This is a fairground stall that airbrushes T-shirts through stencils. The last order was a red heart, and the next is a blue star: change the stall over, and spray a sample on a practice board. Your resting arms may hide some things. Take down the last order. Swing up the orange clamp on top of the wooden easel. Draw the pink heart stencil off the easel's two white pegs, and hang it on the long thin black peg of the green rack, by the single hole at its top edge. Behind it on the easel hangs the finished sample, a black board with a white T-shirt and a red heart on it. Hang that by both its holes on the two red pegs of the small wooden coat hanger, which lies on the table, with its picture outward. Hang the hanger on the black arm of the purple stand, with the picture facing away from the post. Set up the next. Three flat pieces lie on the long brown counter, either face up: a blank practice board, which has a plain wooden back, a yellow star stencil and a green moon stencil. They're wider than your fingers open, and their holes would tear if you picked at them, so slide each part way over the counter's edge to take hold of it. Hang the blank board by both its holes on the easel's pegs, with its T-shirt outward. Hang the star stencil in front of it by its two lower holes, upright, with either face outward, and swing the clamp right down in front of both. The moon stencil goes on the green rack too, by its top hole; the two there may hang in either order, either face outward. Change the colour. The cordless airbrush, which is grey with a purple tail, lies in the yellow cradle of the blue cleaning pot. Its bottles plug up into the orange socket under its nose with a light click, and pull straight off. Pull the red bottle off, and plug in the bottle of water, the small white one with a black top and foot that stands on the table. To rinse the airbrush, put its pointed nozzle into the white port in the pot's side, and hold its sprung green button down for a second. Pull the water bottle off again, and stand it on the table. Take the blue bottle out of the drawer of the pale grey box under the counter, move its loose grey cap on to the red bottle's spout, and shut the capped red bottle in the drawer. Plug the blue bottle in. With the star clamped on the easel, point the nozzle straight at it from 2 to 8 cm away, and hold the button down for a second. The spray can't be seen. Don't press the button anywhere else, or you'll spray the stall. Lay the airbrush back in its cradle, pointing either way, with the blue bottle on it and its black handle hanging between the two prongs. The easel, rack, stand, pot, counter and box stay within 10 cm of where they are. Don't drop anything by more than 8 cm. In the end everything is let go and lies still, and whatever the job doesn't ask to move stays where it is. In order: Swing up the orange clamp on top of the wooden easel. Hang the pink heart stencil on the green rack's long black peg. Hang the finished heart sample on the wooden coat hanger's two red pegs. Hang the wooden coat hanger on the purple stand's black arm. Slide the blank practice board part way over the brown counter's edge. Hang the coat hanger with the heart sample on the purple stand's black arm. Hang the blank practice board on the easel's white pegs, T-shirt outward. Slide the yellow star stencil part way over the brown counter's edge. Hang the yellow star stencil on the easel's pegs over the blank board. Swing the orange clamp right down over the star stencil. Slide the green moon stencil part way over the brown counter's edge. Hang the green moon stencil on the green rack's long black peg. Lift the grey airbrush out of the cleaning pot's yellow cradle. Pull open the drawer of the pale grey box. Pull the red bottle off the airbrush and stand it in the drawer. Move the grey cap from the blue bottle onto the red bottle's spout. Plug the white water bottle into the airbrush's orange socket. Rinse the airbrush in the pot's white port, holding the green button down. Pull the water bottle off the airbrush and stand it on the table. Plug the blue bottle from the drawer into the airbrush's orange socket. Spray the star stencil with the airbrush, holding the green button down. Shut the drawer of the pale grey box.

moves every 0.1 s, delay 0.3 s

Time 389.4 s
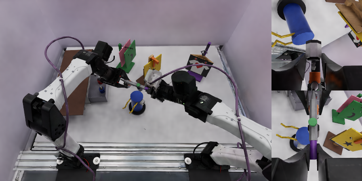C557 R507648347422539549536464586013 L487659364544588518537464586031

L508501498
L507500499
L508500498501500500490
L505500499
L503500500
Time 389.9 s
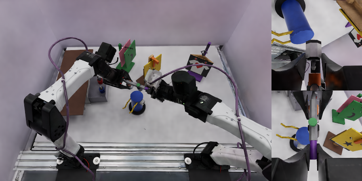C557 R507648347422539549536464586013 L490659363544588518537464586031

hold
hold
hold
hold
hold
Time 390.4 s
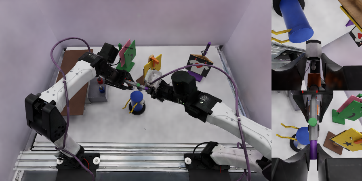C557 R507648347422539549536464586013 L492659362544588519537463585031

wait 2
L498498500
L497496500499499500490
L497496500
L497497500
L498497499
L498497499
L498497499
L498497499
L499497499
L499496500
L499493500
L499491500
L500492499
